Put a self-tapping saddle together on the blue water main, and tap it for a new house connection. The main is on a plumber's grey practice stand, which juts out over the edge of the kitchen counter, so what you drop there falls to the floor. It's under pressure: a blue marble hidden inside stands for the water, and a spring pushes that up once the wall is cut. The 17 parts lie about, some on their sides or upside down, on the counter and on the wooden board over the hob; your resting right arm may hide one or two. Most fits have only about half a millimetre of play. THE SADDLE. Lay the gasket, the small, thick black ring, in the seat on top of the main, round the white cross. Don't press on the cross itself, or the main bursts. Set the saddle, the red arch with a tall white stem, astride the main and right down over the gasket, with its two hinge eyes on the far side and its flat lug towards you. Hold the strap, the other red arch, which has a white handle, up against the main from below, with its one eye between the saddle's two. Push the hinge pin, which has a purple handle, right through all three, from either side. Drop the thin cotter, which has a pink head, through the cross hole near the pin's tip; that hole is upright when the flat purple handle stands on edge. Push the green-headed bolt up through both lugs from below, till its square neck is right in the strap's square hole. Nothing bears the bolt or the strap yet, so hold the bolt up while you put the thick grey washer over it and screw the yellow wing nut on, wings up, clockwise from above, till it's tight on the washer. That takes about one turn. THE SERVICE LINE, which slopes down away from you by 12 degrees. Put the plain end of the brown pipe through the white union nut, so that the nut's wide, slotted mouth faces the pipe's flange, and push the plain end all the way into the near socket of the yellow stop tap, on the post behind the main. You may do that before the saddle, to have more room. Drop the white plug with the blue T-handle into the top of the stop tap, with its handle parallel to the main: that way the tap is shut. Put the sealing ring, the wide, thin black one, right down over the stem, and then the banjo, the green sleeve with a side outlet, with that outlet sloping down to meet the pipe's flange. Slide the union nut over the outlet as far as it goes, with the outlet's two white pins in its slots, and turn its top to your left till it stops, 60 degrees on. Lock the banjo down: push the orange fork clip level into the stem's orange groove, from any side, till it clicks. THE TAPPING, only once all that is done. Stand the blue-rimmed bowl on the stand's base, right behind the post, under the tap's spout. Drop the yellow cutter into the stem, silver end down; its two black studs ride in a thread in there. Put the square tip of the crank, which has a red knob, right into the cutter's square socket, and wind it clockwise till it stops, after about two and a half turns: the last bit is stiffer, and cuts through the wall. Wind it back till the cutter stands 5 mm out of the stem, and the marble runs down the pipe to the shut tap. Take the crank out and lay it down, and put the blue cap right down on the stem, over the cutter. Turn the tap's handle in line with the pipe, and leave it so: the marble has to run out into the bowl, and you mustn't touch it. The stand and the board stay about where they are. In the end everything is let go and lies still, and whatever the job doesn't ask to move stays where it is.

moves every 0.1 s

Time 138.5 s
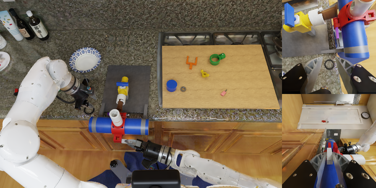C561 R468743324406499533500400499014e608727265 L430734369528596503482509402039e409639290

L471507515504504508500
L467507518504504509500
L479505511502502506500e508499507
L479504512503502506500e508498506
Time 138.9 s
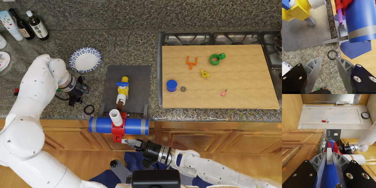C561 R468743324406499533500400499014e608727265 L420736375518598507476511404039e411639293

L471506515504504509500
L465507517505504510500
L479505511503502506500
L479505510502502506500
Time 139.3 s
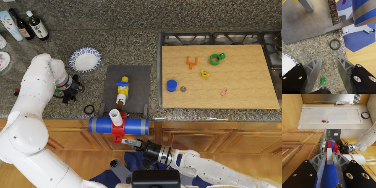C561 R468743324406499533500400499014e608727265 L410738380508599511470513406039e413639296

L472506515504504508500
L467507518505505509500
L479505510502503506500
L479505510502502506500
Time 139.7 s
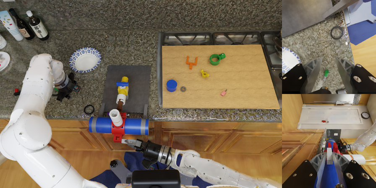C561 R468743324406499533500400499014e608727265 L399740386498599516463514408039e414641298

L472505515504504508500
L466507517505504510500
L479505510503502506500
L480505509502503506500
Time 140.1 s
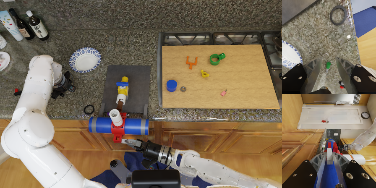C561 R468743324406499533500400499014e608727265 L389742392488597522457515411039e414643300

L472506515504504508500
L469507515504504509500
L478505509502502506500
L483504508502502505500
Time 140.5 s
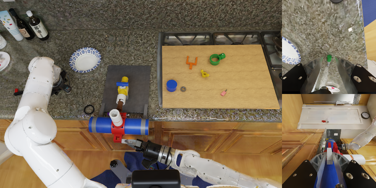C561 R468743324406499533500400499014e608727265 L379743397480594527451514414039e414645302

L483503510502503505500
L484504507502502505500
L486503506502501504500
L489504504501501503500
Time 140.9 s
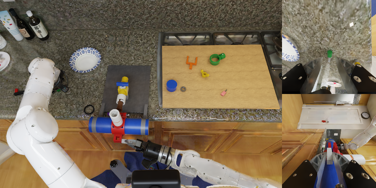C561 R468743324406499533500400499014e608727265 L374744400475592531448514416039e414647304

L491503504
L492502503501501502500
L492501504501501502500
L493503502501501502500
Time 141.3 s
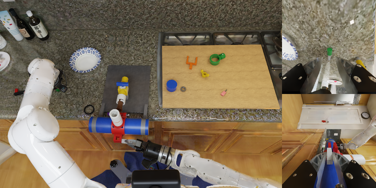C561 R468743324406499533500400499014e608727265 L371745402473591532446513417039e414648304

L492503503501501502500
L495503500
L497501499
hold
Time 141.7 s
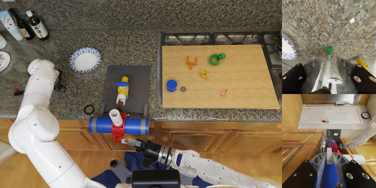C561 R468743324406499533500400499014e608727265 L369745402472590533445513417039e414649305

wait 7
L497510503
L495518505
L497518504
L498513505500501501500
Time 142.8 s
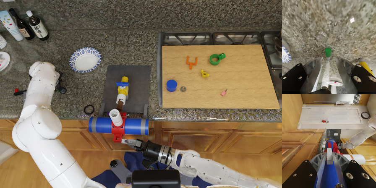C561 R468743324406499533500400499014e608727265 L367751404472590533445513417039e414652307

L498511505
L499512504
L499509504
L500506503
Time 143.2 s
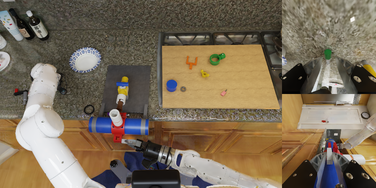C561 R468743324406499533500400499014e608727265 L366755405471590533445512418039e414656309

L500505503
L500506504
L500507504
L501507504
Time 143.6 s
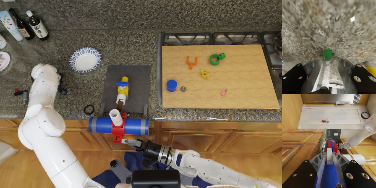C561 R468743324406499533500400499014e608727265 L365757406471590533445512418039e415658310

L501504503
L502502502
L502500502
L503501501
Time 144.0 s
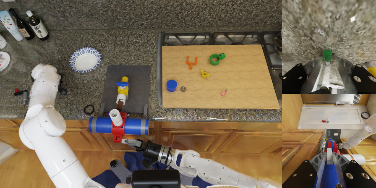C561 R468743324406499533500400499014e608727265 L365757406471590533445512418039e415659310

L503501501
L503501501
L502500501
L502500501
L502500501
L502500501
L502500501
L502500501
L502500501
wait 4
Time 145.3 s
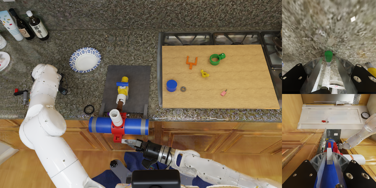C561 R468743324406499533500400499014e608727265 L366757406471590533444513418039e415659310

L500501500500500500461
L500501500500500500461
L500501500500500500476
L500501500500500500477
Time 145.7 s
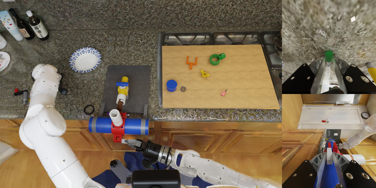C561 R468743324406499533500400499014e608727265 L365757406471590533445513418023e415659310

L500501500500500500477
L500500499500500500477
hold
hold
hold
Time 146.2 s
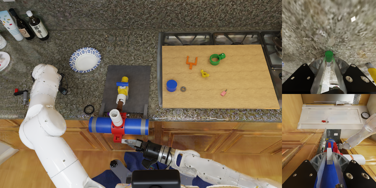C561 R468743324406499533500400499014e608727265 L366757406471590533445513418023e415658310

hold
L500486499
L500471499
L511471495496500504490
L524481487492500506490
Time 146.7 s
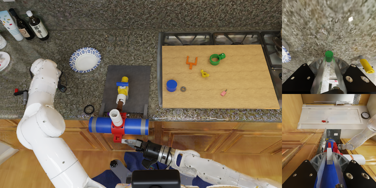C561 R468743324406499533500400499014e608727265 L369749404468590529444507417023e417653309

L522493490494500504490
L519497489494499504490
L526500484491499506490
L534500484490500507490
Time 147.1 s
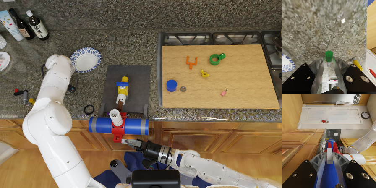C561 R468743324406499533500400499014e608727265 L379748398461590518445493416023e424649311

L522500490493500505490
L521500490493500505490
L526500485491500506490
L535501484490500506490
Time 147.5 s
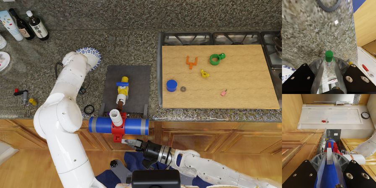C561 R468743324406499533500400499014e608727265 L389748393454588507447479418023e432648314

L521501489494500504490
L520502491494500504490
L522502487492499506490
L526503490493500505490
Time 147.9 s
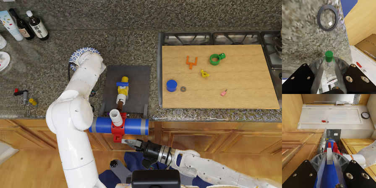C561 R468743324406499533500400499014e608727265 L398749388448585498449467421023e439650317

L517502493495500504490
L508506497498500502490
L505511499
L503512498499500501490
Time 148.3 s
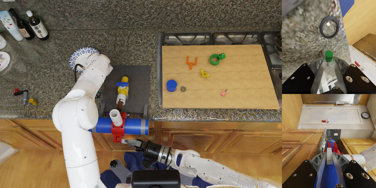C561 R468743324406499533500400499014e608727265 L402752386446584495450463422023e443652318

L502510498
L502506500
L501505501
L501507501
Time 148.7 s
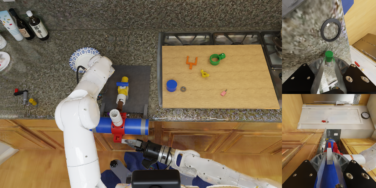C561 R468743324406499533500400499014e608727265 L402755385445583494450462422023e443653319

L500507501
L500506501
L500502501e506502502
Le506501501
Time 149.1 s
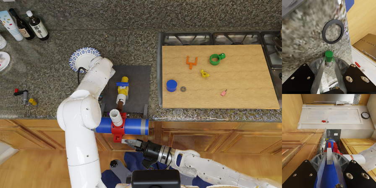C561 R468743324406499533500400499014e608727265 L403757385445584494450462422023e444654320

L498499501
hold
hold
hold
L499499501500500500514
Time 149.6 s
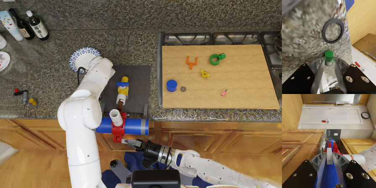C561 R468743324406499533500400499014e608727265 L402757386445583494450462422024e445654320

L500499500500500500512
L500500500500500500510
hold
hold
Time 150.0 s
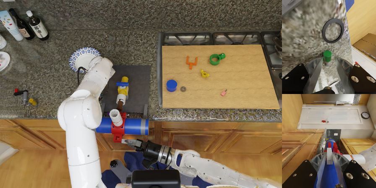C561 R468743324406499533500400499014e608727265 L402757386445583494450462422034e445654320

hold
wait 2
L503495500
L506490501
L513480502
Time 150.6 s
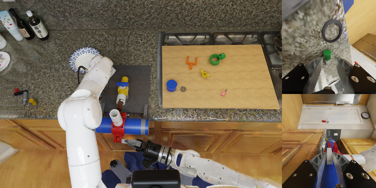C561 R468743324406499533500400499014e608727265 L404754385445583494451461422034e445653320

L519473503
L514481503
L506494502
hold
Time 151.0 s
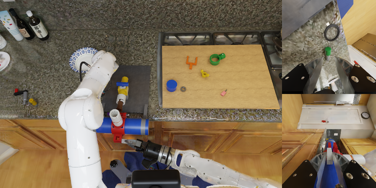C561 R468743324406499533500400499014e608727265 L407748387445583495450462422034e446650318

hold
L500495499502499493505
L498489498504499486505
L495483499506498484500
L499485499506499484500
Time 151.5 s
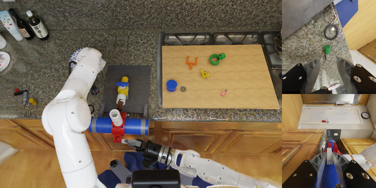C561 R468743324406499533500400499014e608727265 L406744386461592499446476419039e437644313

L499487498505499484500
L498487498505499483500
L496489499506499483500
L495490499506499484500
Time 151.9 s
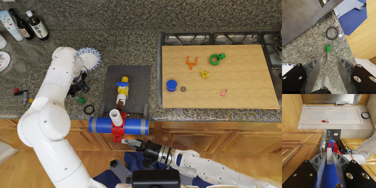C561 R468743324406499533500400499014e608727265 L405740385484598506444496417039e424640305

L495495498506499484500
L494500497506498484500
L493504497505498485500
L495506498504499487500
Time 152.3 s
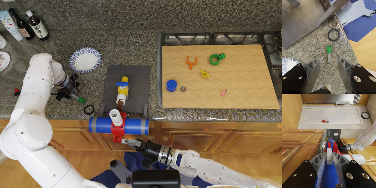C561 R468743324406499533500400499014e608727265 L403740384506599514447515417039e413642298

L496505499504499490500
L497505499503499492500
L497505499503500492500
L497506500503499491500
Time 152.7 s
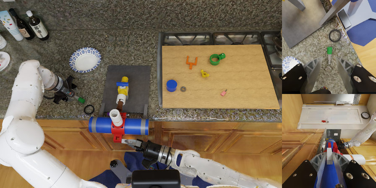C561 R468743324406499533500400499014e608727265 L402743384518596519450526417039e407645295

L496506499502499492500
L498503500501500496500
Le495504497
L502499502e496502497
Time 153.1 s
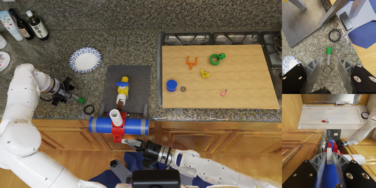C561 R468743324406499533500400499014e608727265 L401744384523595520452529417039e404648294

hold
hold
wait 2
L502509502
L504518503501500501500
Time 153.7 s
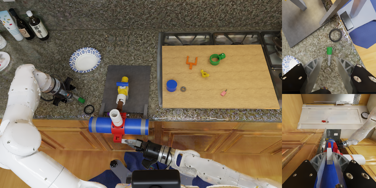C561 R468743324406499533500400499014e608727265 L401746385523595521452530418039e404649294

L505517502
L506513501
L504512501
L504511502
